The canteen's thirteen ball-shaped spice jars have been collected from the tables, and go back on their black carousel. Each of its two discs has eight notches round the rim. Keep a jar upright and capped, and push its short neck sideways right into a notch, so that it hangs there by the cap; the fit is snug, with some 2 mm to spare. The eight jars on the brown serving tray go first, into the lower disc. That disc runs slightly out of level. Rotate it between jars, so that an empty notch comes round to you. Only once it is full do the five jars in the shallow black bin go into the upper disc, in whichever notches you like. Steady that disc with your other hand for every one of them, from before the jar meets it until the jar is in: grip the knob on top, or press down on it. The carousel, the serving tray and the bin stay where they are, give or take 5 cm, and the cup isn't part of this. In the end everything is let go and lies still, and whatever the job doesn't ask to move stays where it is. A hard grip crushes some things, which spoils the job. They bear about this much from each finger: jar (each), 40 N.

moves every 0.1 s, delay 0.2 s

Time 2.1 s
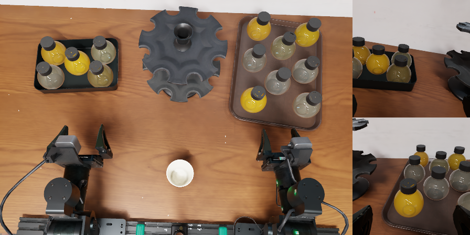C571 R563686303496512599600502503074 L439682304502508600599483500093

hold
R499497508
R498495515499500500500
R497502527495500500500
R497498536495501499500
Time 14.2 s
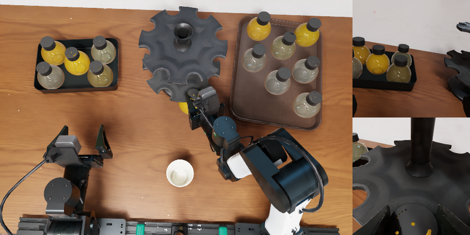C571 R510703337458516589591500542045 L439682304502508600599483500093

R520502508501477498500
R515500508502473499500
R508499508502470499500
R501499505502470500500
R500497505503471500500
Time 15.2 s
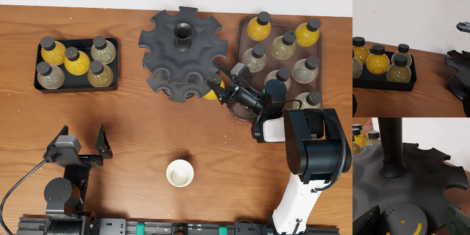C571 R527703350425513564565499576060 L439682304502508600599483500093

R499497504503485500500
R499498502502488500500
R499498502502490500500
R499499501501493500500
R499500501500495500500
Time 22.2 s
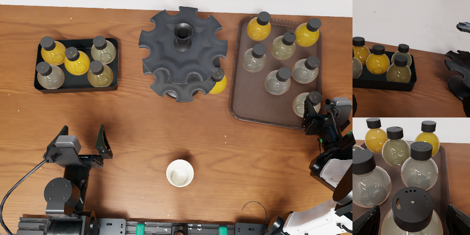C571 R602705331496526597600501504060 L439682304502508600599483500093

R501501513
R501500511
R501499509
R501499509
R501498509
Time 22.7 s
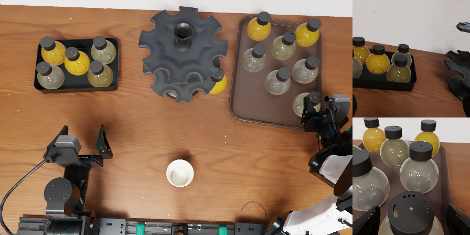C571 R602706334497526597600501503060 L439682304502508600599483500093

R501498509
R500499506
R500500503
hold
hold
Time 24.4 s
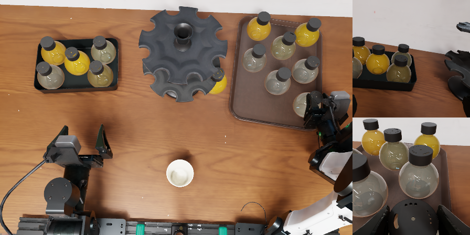C571 R602706336496525597600500504042 L439682304502508600599483500093

R500500499500500500495
R500490499500498500495
R500481499500497500505
R488469496502493499500
R476458494505489498500
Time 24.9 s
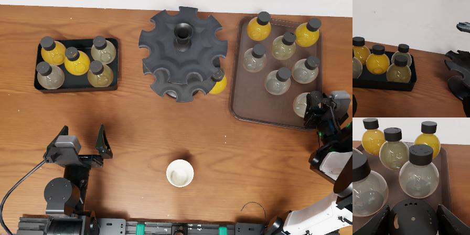C571 R602706336496527596600501504041 L439682304502508600599483500093

R464466492506487498500
R455482489505487499500
R448502485502487502500
R463506487500491502500
R465504489501492502500
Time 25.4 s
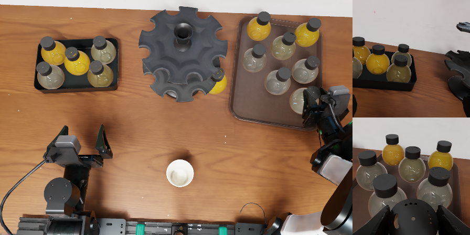C571 R592695334487523596599499514041 L439682304502508600599483500093

R462502489501492502500
R454506487501492502500
R469504489500495502500
R471505491499497503500
R468505491500497503500
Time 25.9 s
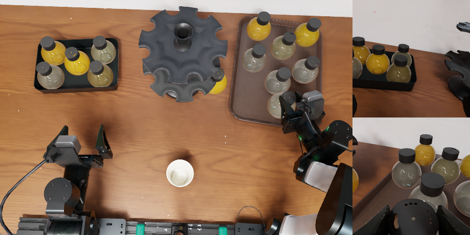C571 R577697331475522594597498526041 L439682304502508600599483500093

R459506490500495503500
R473507492499497503500
R474508493498498503500
R470509494498497503500
R460513493497495504500
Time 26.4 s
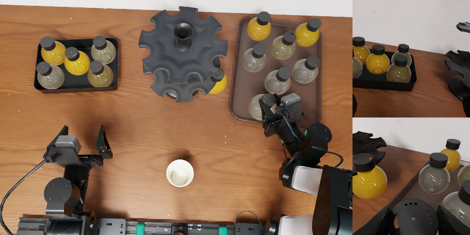C571 R563697330467520592594497535041 L439682304502508600599483500093

R475514494496498504500
R475514494495499504500
R471512494496498503500
R461512493497496503500
R476512494496499503500
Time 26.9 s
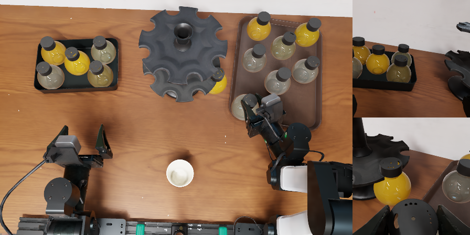C571 R548698330459518589591497542041 L439682304502508600599483500093

R477512496496499503500
R473510498497498502500
R465510498498496502500
R475505502499498503500
R480502506500500503500
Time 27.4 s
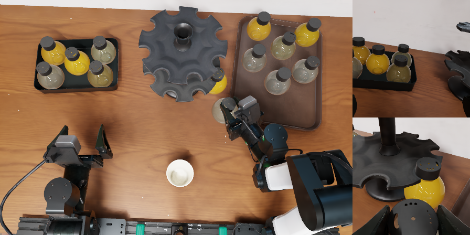C571 R535701328453519586587498549041 L439682304502508600599483500093

R483501507500500503500
R482501506500499503500
R485501505
R487501504499499502500
R490500504
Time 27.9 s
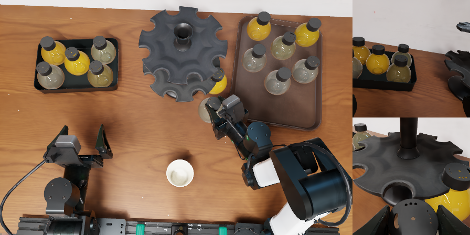C571 R524703329448519583585498553041 L439682304502508600599483500093

R491501504
R491503503498500502500
R491505503498499502500
R492505503498499502500
R494504502498500502500
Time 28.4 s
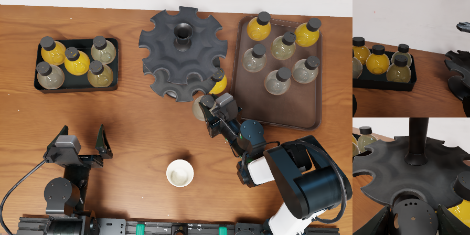C571 R519702330446518582584497555041 L439682304502508600599483500093

R496502501
R498502502
R499502502
R499502502
hold
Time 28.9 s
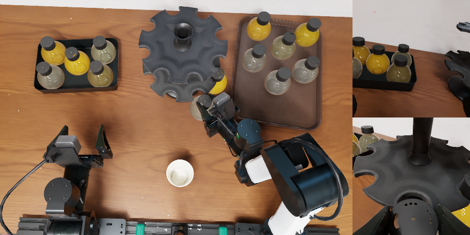C571 R518703331446518582583498555041 L439682304502508600599483500093

hold
hold
hold
hold
hold
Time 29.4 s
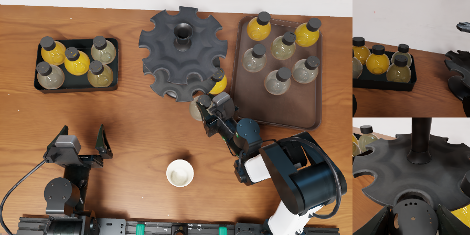C571 R518703331446519582584500555041 L439682304502508600599483500093

R498499503
R496498506502499500500
R495499508
R495500508
R495500508501500500500
R495500508
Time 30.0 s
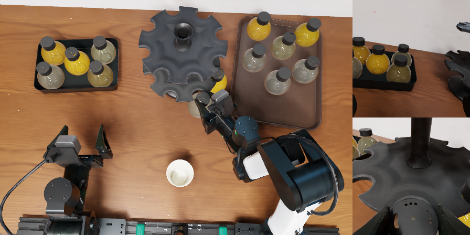C571 R517703333446517582583500555041 L439682304502508600599483500093

R496500507
R497499507
R497500507501500500500
R497500507
R498501504
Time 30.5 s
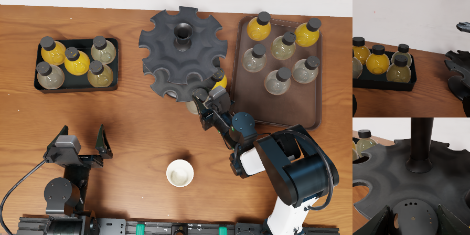C571 R515703336446516582583500555041 L439682304502508600599483500093

hold
hold
hold
R505499503501495500519
R511499507501491500519
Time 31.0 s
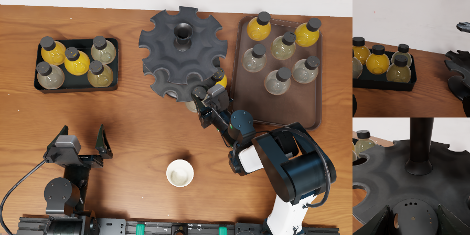C571 R514703337446516582583499555041 L439682304502508600599483500093

R517500511502484500511
R521501513502479499500
R518504512502476499500
R513502508502474499500
R506502505502474499500
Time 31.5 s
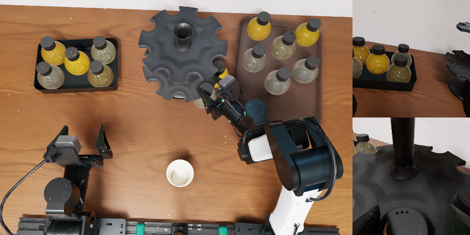C571 R521702344438513577578500563060 L439682304502508600599483500093

R505501504503475499500
R504501503503477499500
R506501503503480499500
R505501502503482500500
R505501502502485500500
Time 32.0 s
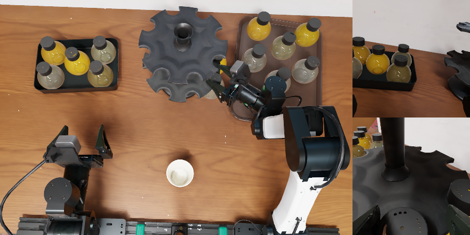C571 R526702352421512560560499580060 L439682304502508600599483500093

R505502501501487500500
R505502500502489500500
R506502499502491500500
R506503498501493500500
R507503493500498500500
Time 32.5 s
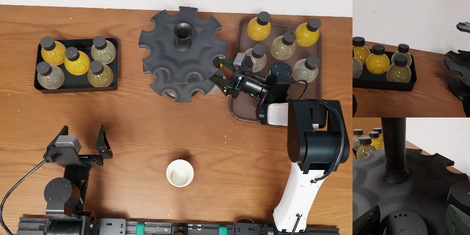C571 R527702355412510547547498588060 L439682304502508600599483500093

R508502490500503500500
R516500487499506499500
R523497486497509499500
R535486487498513498500
R544480487499516497500
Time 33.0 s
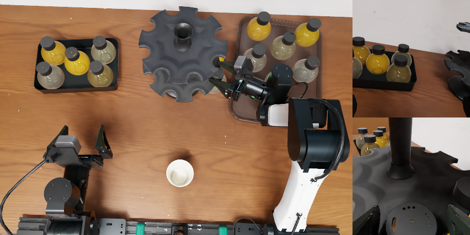C571 R528703353412510547547498588060 L439682304502508600599483500093

R542483488499515497500
R543489489499515497500
R545495489498516497500
R548497489497516497500
R549497490498517497500
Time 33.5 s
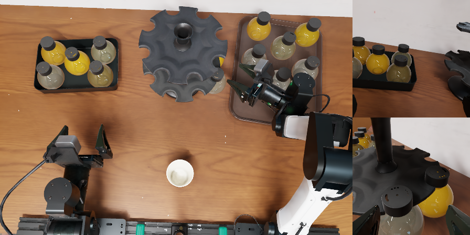C571 R540697349421513560561499580060 L439682304502508600599483500093

R548497489498516496500
R548499488498516496500
R548499489498516496500
R547499490498516497500
R543501490498515497500
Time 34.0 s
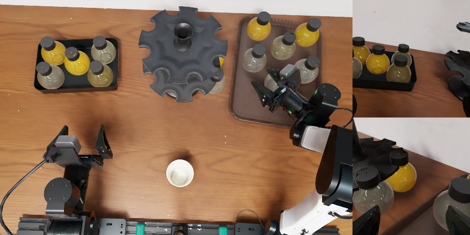C571 R561696346438518577578501563060 L439682304502508600599483500093

R532501490498511497500
R526504492498510498500
R522505494498509498500
R522507494498509498500
R520507495498508499500
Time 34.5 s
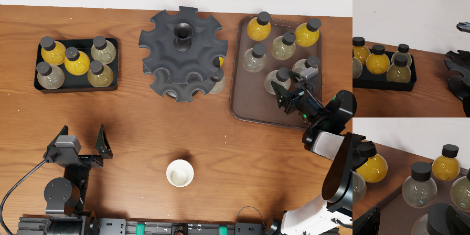C571 R575697346453521585587500548060 L439682304502508600599483500093

R517508494498506499500
R515508494498505499500
R513509495497505499500
R513510495497505500500
R513510495497505500500
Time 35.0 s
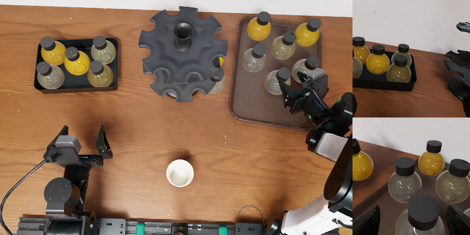C571 R580697346459522589591499542060 L439682304502508600599483500093

R513510495497505500500
R510509495498503500500
R508508495498502500500
R506507495
R505506495
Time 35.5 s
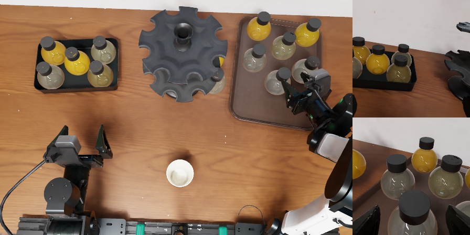C571 R583698346463523590593499538060 L439682304502508600599483500093

R505506495
R505506495
R503506495
R501506496
R499506496
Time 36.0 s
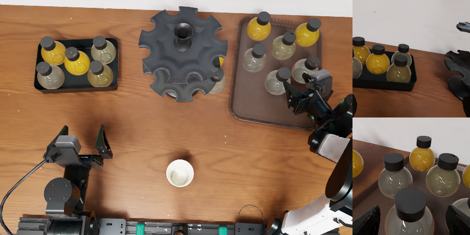C571 R585698346465523591593499537060 L439682304502508600599483500093

R499505496
R499503497
R499501499
hold
hold
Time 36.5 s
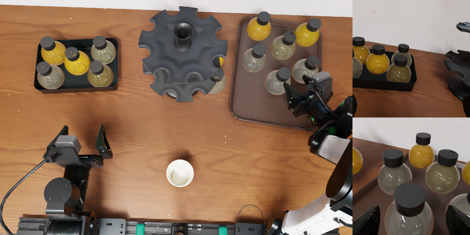C571 R585699345465524590593499536060 L439682304502508600599483500093

hold
R496503505
R494505511
R492508517
R492504522
R493498524503501499500
R496494522503502499500
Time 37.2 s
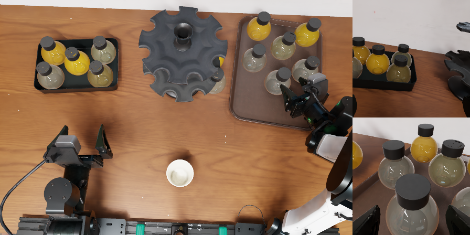C571 R583704346464527589593501537060 L439682304502508600599483500093

R497493520503502500500
R498493519503502500500
R498493518503501500500
R497493518503501500500
R496493518503501500500
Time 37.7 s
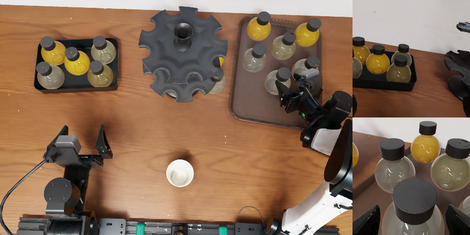C571 R582707350464527589593501537060 L439682304502508600599483500093

R496493517503501500500
R497492515503501500500
R499490513503501500500
R499489511503501500500
R499489511504501500500
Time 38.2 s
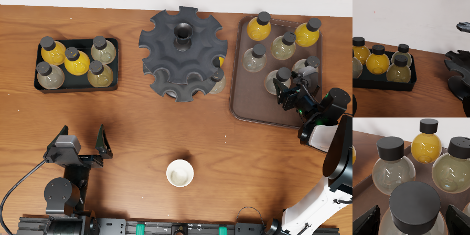C571 R581708353464528589593501537060 L439682304502508600599483500093

R499489511503501500500
R498490510503501501500
R499492508
R500495505
R500498503
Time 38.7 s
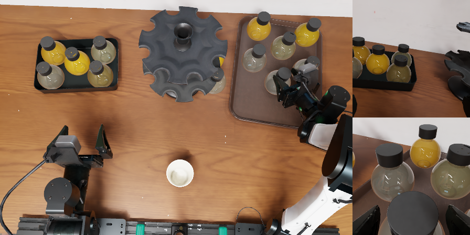C571 R580706355464526590593500537060 L439682304502508600599483500093

hold
hold
hold
hold
hold
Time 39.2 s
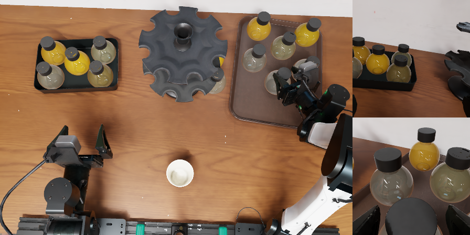C571 R580706356465525590593501536060 L439682304502508600599483500093

R500499500500500499495
R500500500500500499495
R500499500500500499490
R500499500500500499490
R500499499500500499490
R500499499500499500490
R500499499500499500490
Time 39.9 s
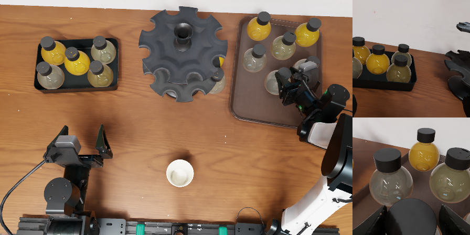C571 R581706356465525590593500536045 L439682304502508600599483500093

R500499499500500500490
R501499499500500500495
R501500499500500500495
R501491499501499500495
R501482499501499500505
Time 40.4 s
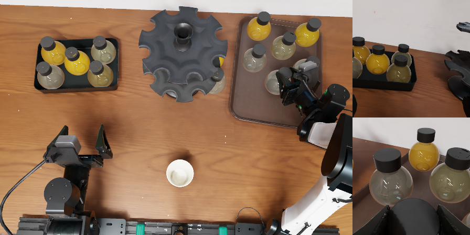C571 R581706356465525590593500536041 L439682304502508600599483500093

R491470493502497500500
R481458489504495500500
R470464483505494500500
R460482476504494500500
R458502473500495502500
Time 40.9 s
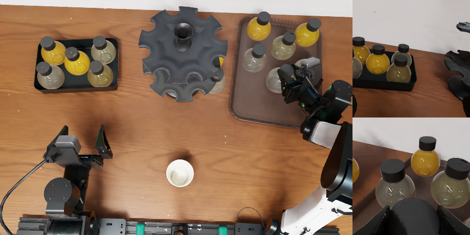C571 R578698355464525590593500537041 L439682304502508600599483500093

R460508474499496502500
R463505475500498502500
R465502476501499502500
R466504476500499503500
R467505476500500503500
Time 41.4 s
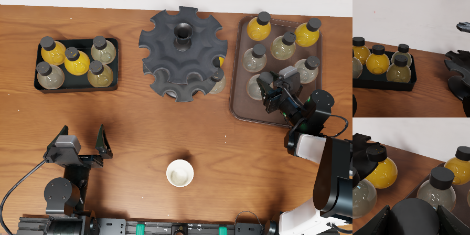C571 R560697346455523587589498546041 L439682304502508600599483500093

R467505476500500503500
R467505476500500503500
R468505477500501503500
R469506477499501503500
R468506479499501503500
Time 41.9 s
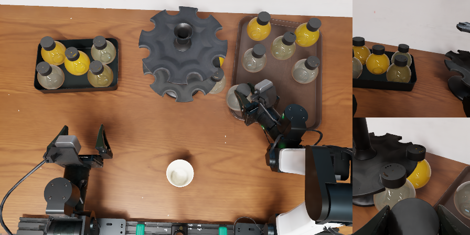C571 R544699337450520584586497551041 L439682304502508600599483500093

R469507482499501503500
R471508484498502503500
R483512488496503502500
R487512494496503502500
R489509498497503502500
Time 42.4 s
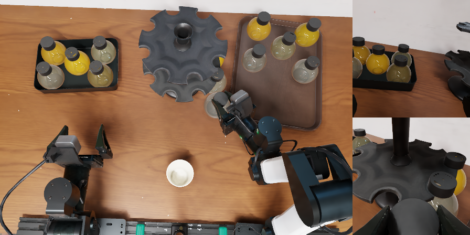C571 R528699331446517582583497555041 L439682304502508600599483500093

R486508499497502502500
R488504502499502502500
R490501504500502502500
R492500504500502502500
R492499504500502503500
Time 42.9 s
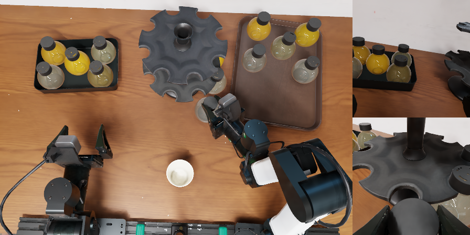C571 R521703329446520582583498556041 L439682304502508600599483500093

R492499504500501503500
R492500503
R493499503
R495499502
R498498502
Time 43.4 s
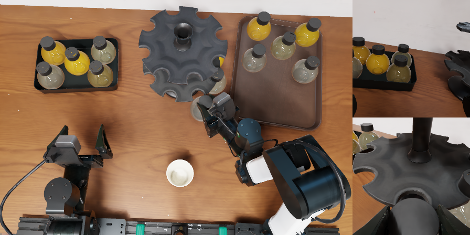C571 R518703330446520582583498556041 L439682304502508600599483500093

R500499502
R500498502
R499498502
R499498502
hold
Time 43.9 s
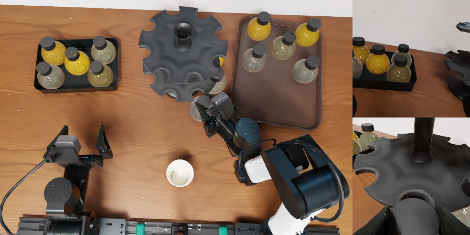C571 R517703331446520582583498555041 L439682304502508600599483500093

hold
hold
hold
hold
R498500503
